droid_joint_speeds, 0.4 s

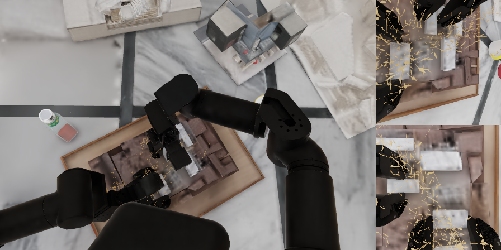R joints -79 -14 101 -76 23 -52 70, 347 2 102, -13 -6 -99, -47 88 1, 24. L joints -21 52 -60 -141 57 59 23, 233 14 94, 28 -52 -80, -88 -47 0, 66. Camera 146 -4 1020, 30 -7 -95, -2 -100 7

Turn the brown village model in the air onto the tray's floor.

[0.08, 0.08, 0.03, 0.15, 0.17, -0.05, -0.12, 1.00, 0.03, -0.01, -0.13, 0.15, -0.23, -0.15, -0.13, 0.70]
